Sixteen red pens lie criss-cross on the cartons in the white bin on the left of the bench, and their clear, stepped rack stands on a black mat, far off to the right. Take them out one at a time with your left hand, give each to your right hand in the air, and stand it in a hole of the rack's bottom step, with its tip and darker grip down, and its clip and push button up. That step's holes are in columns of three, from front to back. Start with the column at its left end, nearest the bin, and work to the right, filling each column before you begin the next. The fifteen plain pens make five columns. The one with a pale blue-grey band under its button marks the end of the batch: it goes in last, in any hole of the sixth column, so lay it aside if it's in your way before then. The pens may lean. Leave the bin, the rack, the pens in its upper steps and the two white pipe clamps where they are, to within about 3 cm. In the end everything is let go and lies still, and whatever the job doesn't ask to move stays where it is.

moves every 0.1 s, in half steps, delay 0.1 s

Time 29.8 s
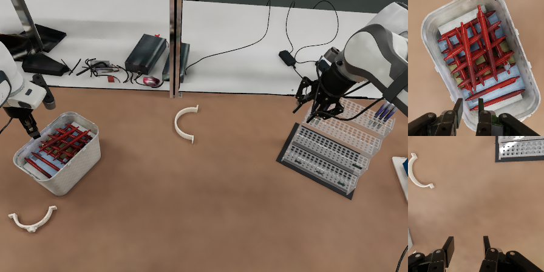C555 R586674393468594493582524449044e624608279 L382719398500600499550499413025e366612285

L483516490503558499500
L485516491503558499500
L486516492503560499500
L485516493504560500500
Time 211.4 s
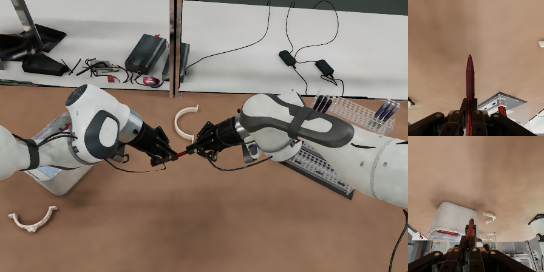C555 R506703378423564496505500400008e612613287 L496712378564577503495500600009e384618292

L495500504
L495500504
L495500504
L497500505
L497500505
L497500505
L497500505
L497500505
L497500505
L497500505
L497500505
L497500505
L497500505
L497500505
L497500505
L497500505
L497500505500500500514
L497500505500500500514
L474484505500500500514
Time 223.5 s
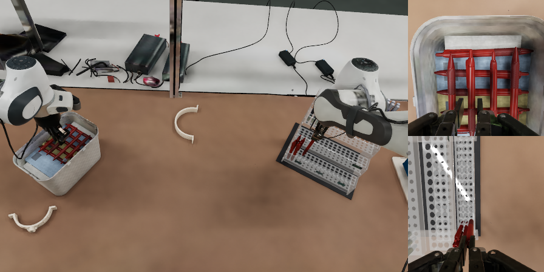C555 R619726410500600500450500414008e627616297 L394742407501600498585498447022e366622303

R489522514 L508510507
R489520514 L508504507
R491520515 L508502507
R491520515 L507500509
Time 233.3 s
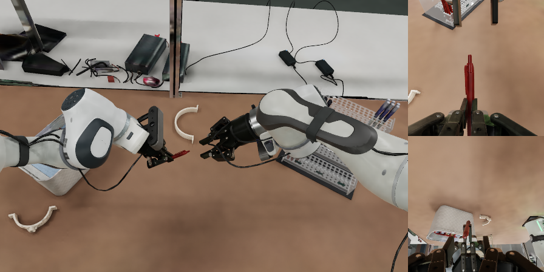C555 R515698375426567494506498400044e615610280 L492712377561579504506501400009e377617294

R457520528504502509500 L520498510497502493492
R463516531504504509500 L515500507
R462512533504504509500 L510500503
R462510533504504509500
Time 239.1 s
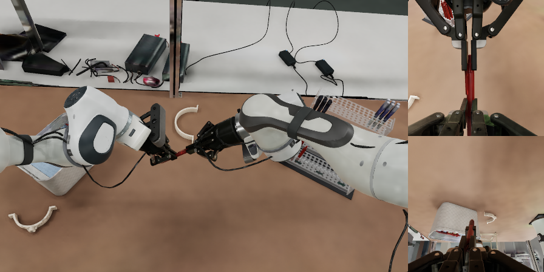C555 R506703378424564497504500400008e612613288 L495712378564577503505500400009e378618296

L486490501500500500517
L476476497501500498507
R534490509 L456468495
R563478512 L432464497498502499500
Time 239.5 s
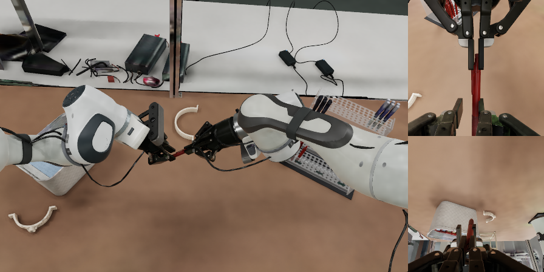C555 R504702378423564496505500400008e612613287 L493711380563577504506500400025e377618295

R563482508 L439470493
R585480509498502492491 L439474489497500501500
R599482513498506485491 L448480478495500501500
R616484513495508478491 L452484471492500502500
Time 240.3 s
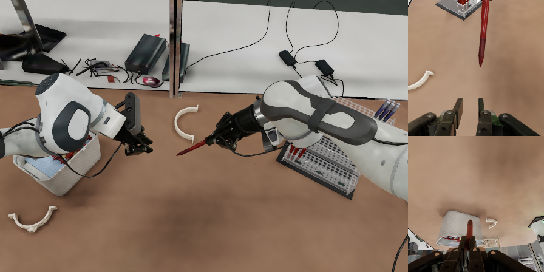C555 R521697383429570495501494400008e616611283 L475709384559580505512498401025e373614289

R594498507494512475491 L462490477490494505500
R595494508494512475491 L460492478489494507500
R600494511495514474491 L455496478489492510500
R614494517492516470491 L446500481487492513500
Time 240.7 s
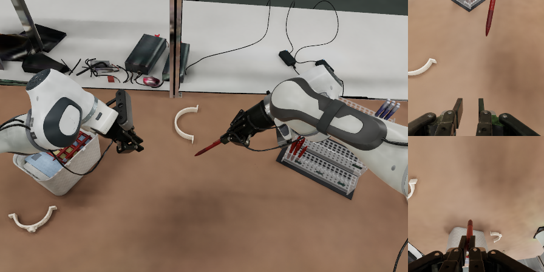C555 R533697385439579496494490401008e618610281 L468710385556583505519493402025e372613287

R590490514495512478491 L459498480489496510500
R590488517496512476491 L456498480489494510500
R596490518495514474491 L453500481491492511500
R608490523494516471491 L445502483489490514500
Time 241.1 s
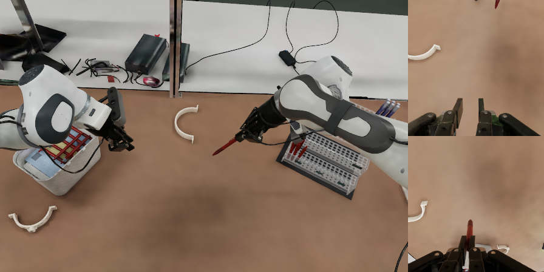C555 R546697387451587497485488402008e619609279 L459711387551586505527489404025e372612285

R586490517496512479491 L459498480491496511500
R590488517497514477491 L459498480491496511500
R596488518495514474491 L455498482491494511500
R608488518495518469491 L445500483490490513500
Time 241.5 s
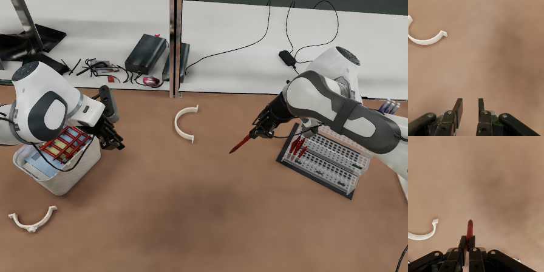C555 R557696390461592497476487404008e620609279 L451713388546589504533487407025e371612284

R584488515497512477491 L460498481491494511500
R587488518497514477491 L459498480491494511500
R595490517497514475491 L456498480491492511500
R609490521497518470491 L448500482490490513500
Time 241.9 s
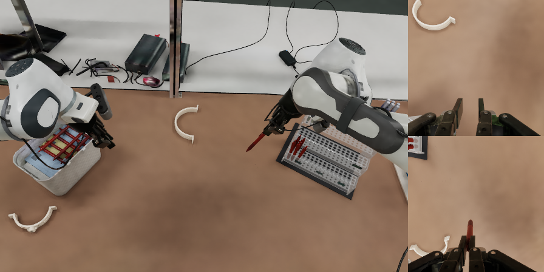C555 R568695393473596498467489406008e621609280 L443714389541591504541486410025e370611283

R586490517497514477491 L460498481492494509500
R586490519499514478491 L457498481491494511500
R593492521499514474491 L455500482491492511500
R605492523500518469491 L448500482490490513500
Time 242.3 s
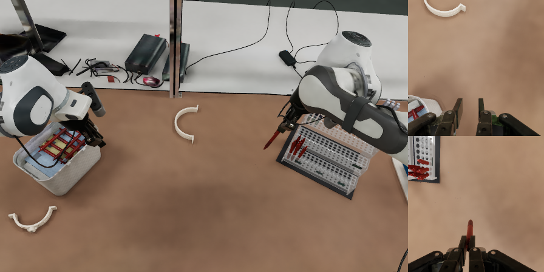C555 R580694395485599499459493409008e622609280 L435715391535593504548485414025e370611283

R582494519499512478491 L464496483492494509500
R583496522499510483491 L464496483492494509500
R591496524498508485491 L461498484491494511500
R605496528499510483491 L453498486490492513500
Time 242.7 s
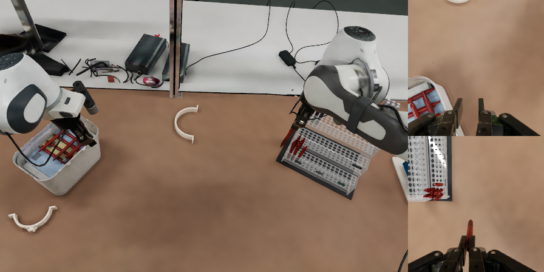C555 R591692397495600500452498412008e622609280 L427717392530595504555486418025e369611283

R587498526498508487491 L464496486492494509500
R586500528498504492491 L463494487492494509500
R590500529497502493491 L462494489492492509500
R603500531 L455494489493490512500
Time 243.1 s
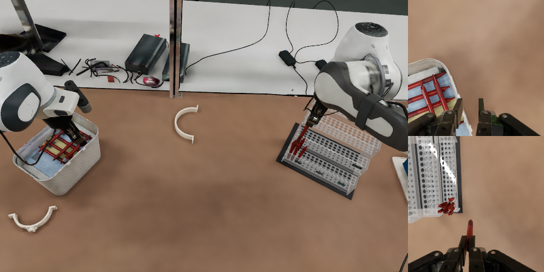C555 R603691400499600501448500415008e624609281 L419718393524597503561487422025e368611283

R586502528 L467492489493494508500
R590506529497494498491 L466492491493494508500
R592508530497492498491 L463494492492492509500
R602510533498492499491 L455496494493490512500
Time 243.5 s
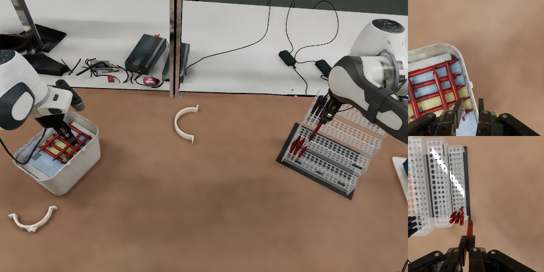C555 R613690403500600500447500415008e625609283 L412719394520598503567489427025e367611283

R586510528498494499491 L470494491492494509500
R567538529498494499491 L466494494492492509500
R546564528498494499491 L463496496492490509500
R535584531498492499491 L456498499494488510500
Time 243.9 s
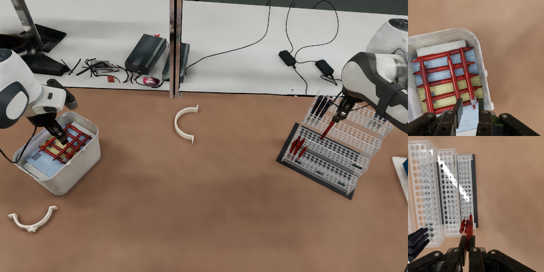C555 R624693406500600500447500415008e627611286 L403720395513599503574492433025e366611283

R524600531499492497491 L451500501493488512500
R518610525499492497491 L451502501493488512500
R512608519499494497491 L455502501491488511500
R512580512501494498491 L474500501493494508500
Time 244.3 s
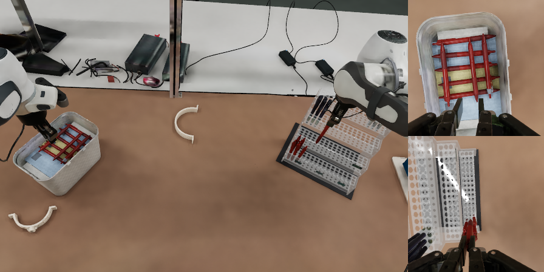C555 R624707410499600499447499415008e628613292 L392721396505600503581498441025e366611283

R509568508502494497491 L476502502492496505500
R508558507502494497491 L477504503493498503500
R509554505502494497491 L475506503493498503500
R509552505502494497491 L478506505493498503500
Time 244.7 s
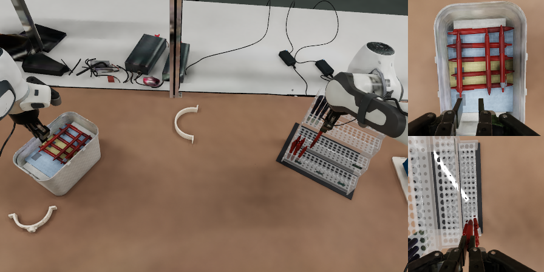C555 R623715411499600499448498415008e628615295 L386722397501600503583501445025e365611284

R512542503502496497491 L492506502493500500500
R512536503502496497491 L499504502494502499500
R513532501 L502504501494504499500
R512530503 L499502502494504499500
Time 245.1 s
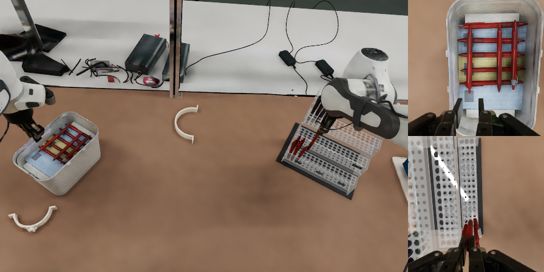C555 R622720412499600499448498415008e627616297 L382722397500600502585501447025e364612284

R512532503 L499502502494504499500
R512534503 L498502503494506499500
R512534503 L498504503494506499500
R513530501 L503504502494506499500
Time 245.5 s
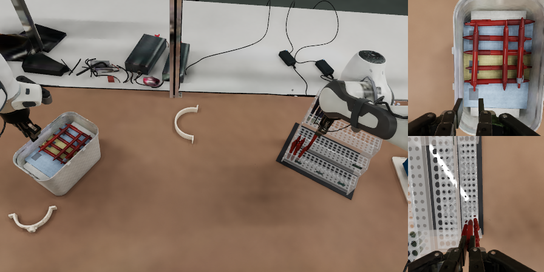C555 R622722412499600499448499415008e627616298 L379723398499600502585502448025e364612285

R516524500 L509502501494508499500
R516518500 L514500499495508497500
R517514499 L519500500495508497500
R517512499 L519500500495508497500
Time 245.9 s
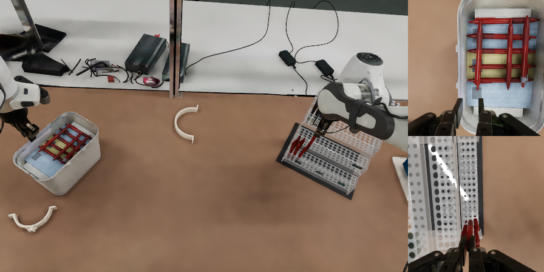C555 R622724412499600499448498414008e627617299 L377723398499600502586502449025e363612285

R517512499 L519500500495508497500
R515512498 L519500500495508497500
R511508497 L516500500495506497500
R507504500 L509500501
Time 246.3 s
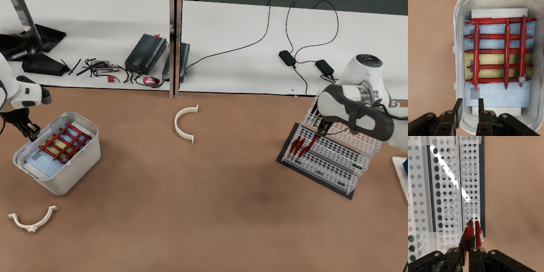C555 R623725412500600499449500414008e627617299 L379723398499600501585501447025e363612286

L504500500
hold
hold
hold
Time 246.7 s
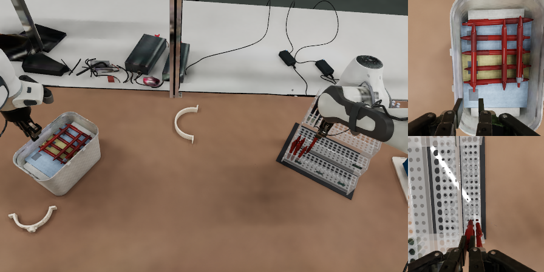C555 R624725412501600500449500414008e628617299 L380723398499600499584500445025e363613287

L502498497
L502498497
L502498497
L502498497
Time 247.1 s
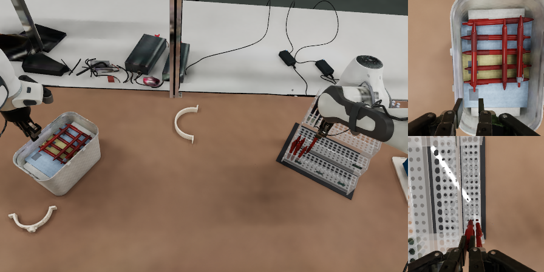C555 R624725412501600500449500414008e628617299 L379723398499600499584500445025e363613287

L502498497
L502498497
hold
hold
hold
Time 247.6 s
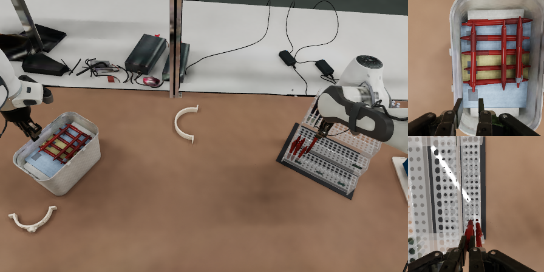C555 R624725412501600500449500414008e627617299 L380723398500600499584499446025e363613287

hold
R495502501 L516512519502500504500
R492504502 L532524540504500505500
R491504504 L537528548505500508500
R490508505 L541548564507500511500
R490510505 L536562573509498512500
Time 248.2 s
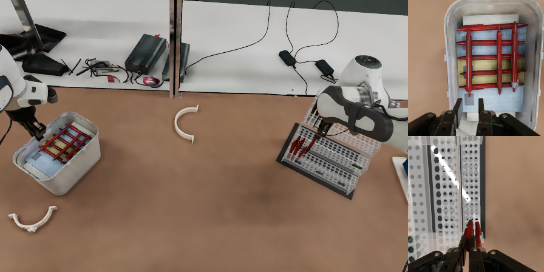C555 R623725412501600500450500413008e627617299 L384725400500600500583500445025e363614290

R491512507 L529562569509498512500
R490514508 L519566558508498510500
R490516508 L508562549507498509500
R490516508 L500554542507498509500
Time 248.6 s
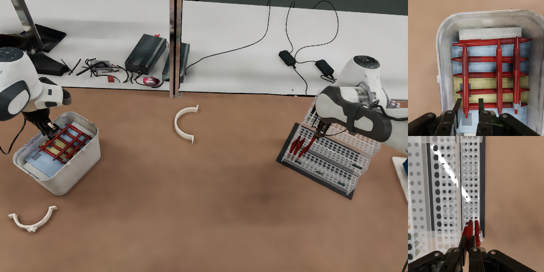C555 R622726412501600500450500413008e627617299 L389732405498600501583502445025e363618296

R490514508 L496548535507498509500
R490514508 L495540532507498509500
R492512509 L495536527508498507500
R492512509 L496532526508498507500
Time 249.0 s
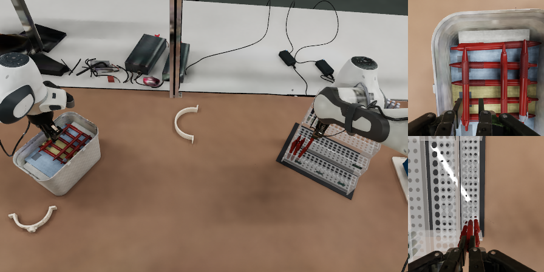C555 R621727413501600500451500413008e627617300 L389738407498600501584502445025e363621300

R492512509 L496532526507500509500
R492512509 L496532523507500509500
R491512511 L496534523507500509500
R494510510 L497528524508498507500
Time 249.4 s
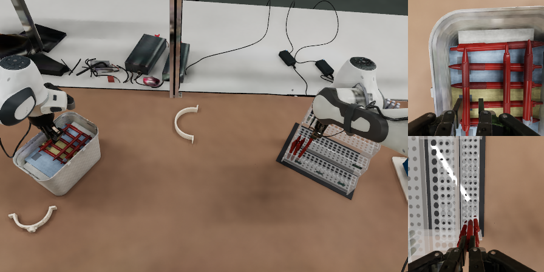C555 R620727413501600500451500413008e627617300 L388740407498600501584502445025e363621301

R494508510 L498522522508498507500
R497508510 L497518521507498509500
R497508510 L498514520507498509500
R496508507 L498514520507500509500
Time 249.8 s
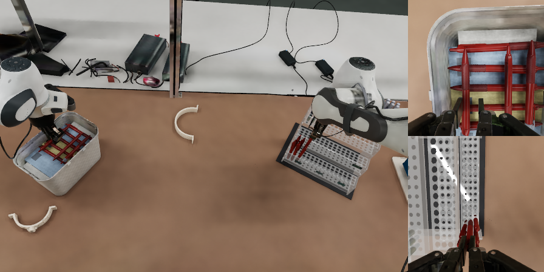C555 R620728413501600500450500413008e626618301 L389741408498600501584502445025e363622302

R497506505 L498514520507500509500
R498502503 L499514518506500506500
L499510513
L499506509
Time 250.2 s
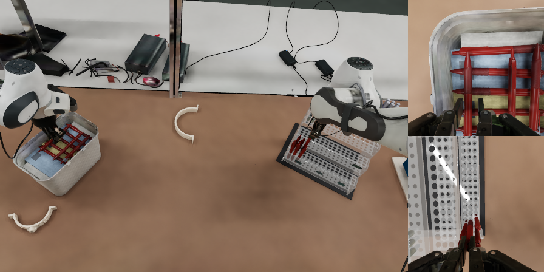C555 R620729414500600500449500414008e626618302 L388743409495600503584506446025e363623303

L497500505
L497498501
L498496499
R500500496
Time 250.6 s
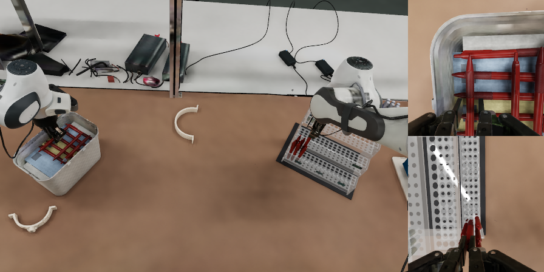C555 R619729414501600500449500414008e626618302 L388743411494600504584507446025e363623304

R502500497
R502500497
R502500497
R502500497
R502500497
R502500497
R502500497
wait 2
R499500497
R498508499 L499498497500500500475
R500518504 L499498497500500500475
R500530504 L499498497500500500476
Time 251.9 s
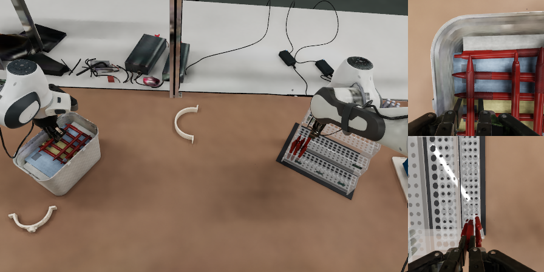C555 R619729414501600500449500414008e627619302 L388743411494600504584507446009e363623304

R500538504 L499498497500500500491
R500538507 L499500497500500500491
R501534505 L499500497500500500491
R500530504
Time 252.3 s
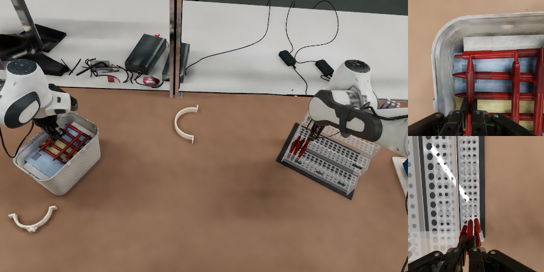C555 R619733414501600499449499414008e627619303 L388743411494600504584507446009e364623304

R501526503 L500500496
R502526501
R502526501
R503524499
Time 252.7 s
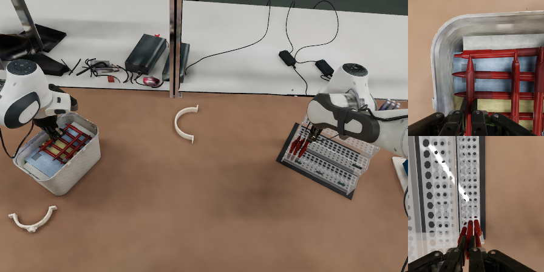C555 R620736414501600499449499414008e627620304 L388743410494600504584507446009e364623304

R500520500
R500516500
R500512500
R500510500
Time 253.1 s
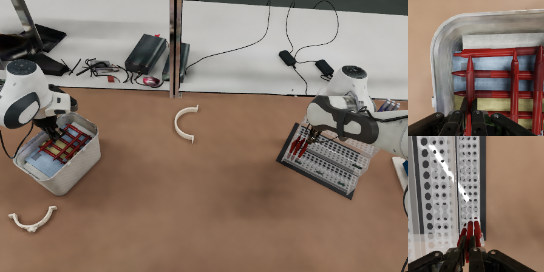C555 R620737414501600499449500414008e627620305 L388743410494600504584507446009e363623303

R500510500
R500510500
R500508500
R500504500
hold
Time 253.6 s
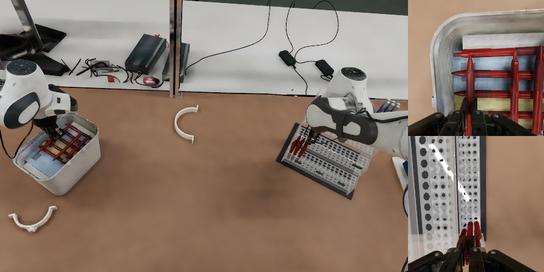C555 R620738414501600500449500414008e627620305 L388743410494600504584507446009e363623303

hold
hold
R499498502500500500535 L500472500
R499498502500500500535 L500442500
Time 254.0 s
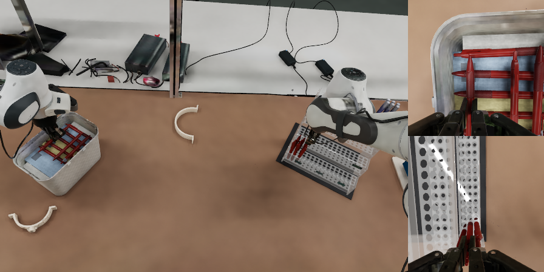C555 R620738414501600500449500414009e627621305 L388743410494600504584507446009e364622303

R499498502500500500535 L501426498
R499498502500500500523 L511410493497498498491
R499498502500500500511 L524404487495494497491
L534406486494492494491
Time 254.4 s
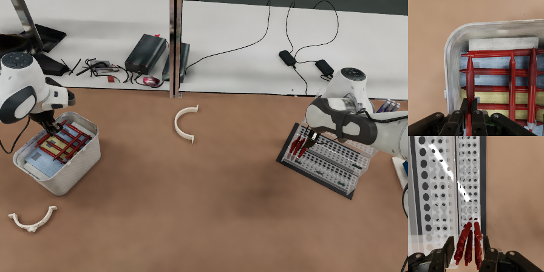C555 R620739414501600500449500414044e626621305 L388734411493600506584509446009e364620299

R497474501 L556424480495480490491
R497452501 L575442475496468484491
R497450501 L569466478495472485491
R480434490 L570478477494466483491
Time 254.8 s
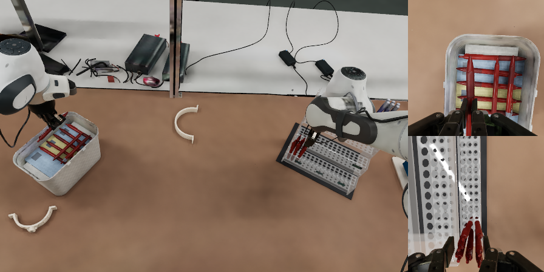C555 R620737414501600500449501414044e626620305 L395722409496600507589507455009e366617294

R463422480498498503500 L572484473492460479491
R464436478 L555488479491470483491
R448436474498496508500 L558486477492468481491
R435442468497494512500 L567486475492462481491
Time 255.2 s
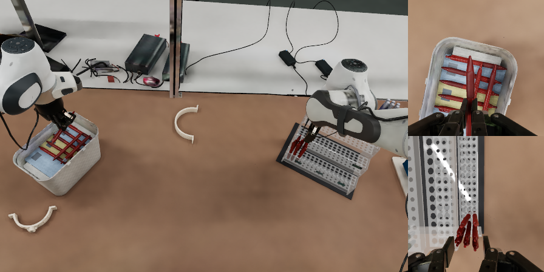C555 R616729414501600500450501413044e625618302 L403720406502600506595500470009e367616293

R445456471497494512500 L556486477493470484491
R436456466499490518500 L564486475494466483491
R428456461498486522500 L569488474493462480491
R443464463498488520500 L556490480494470483491
